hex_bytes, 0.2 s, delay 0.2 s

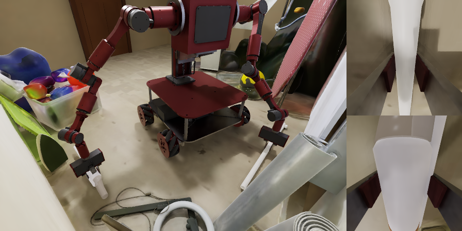R -466 843 618, 0 100 1, -68 0 -73, 56. L 657 846 838, 0 100 0, 73 0 -68, 26. Base. Camera 873, 0 56 83, 100 0 0

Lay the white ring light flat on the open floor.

8008008008008008000B980381A7F27F77FE7FC5AD800800800
